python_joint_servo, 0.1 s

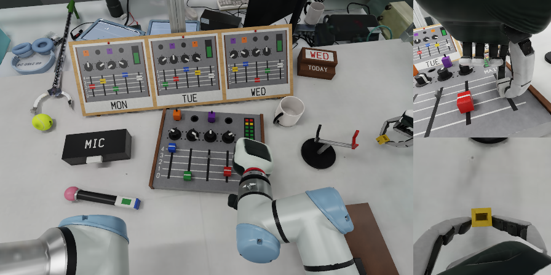R joints 65 -114 103 -173 -94 -85, 442 -683 58, -4 50 -87, 100 9 0, 24, tips 26 107 204, 29 146 205, 11 102 144, -14 105 142, -31 108 141. L joints -3 -173 -61 67 38 94, 383 -180 58, 0 1 -100, 98 -19 0, 25, tips -29 98 211, -31 139 211, -14 98 148, 10 103 143, 26 109 141. Camera 157 -4 779, 46 -5 -89, -12 -99 0
right.servo_j([1.142, -1.989, 1.800, -3.028, -1.638, -1.476])
right.gripper.move(0.024)
right.move_thumb(0.026, 0.107, 0.204)
right.move_index(0.029, 0.146, 0.205)
right.move_middle(0.011, 0.102, 0.144)
right.move_ring(-0.014, 0.105, 0.142)
right.move_little(-0.031, 0.108, 0.141)
left.servo_j([-0.051, -3.012, -1.068, 1.173, 0.660, 1.632])
left.gripper.move(0.025)
left.move_thumb(-0.029, 0.098, 0.211)
left.move_index(-0.031, 0.139, 0.211)
left.move_middle(-0.014, 0.098, 0.148)
left.move_ring(0.010, 0.103, 0.143)
left.move_little(0.026, 0.109, 0.141)

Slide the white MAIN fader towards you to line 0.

right.gripper.move(0.012)
left.servo_j([-0.026, -2.997, -1.099, 1.198, 0.634, 1.622])
left.gripper.move(0.012)
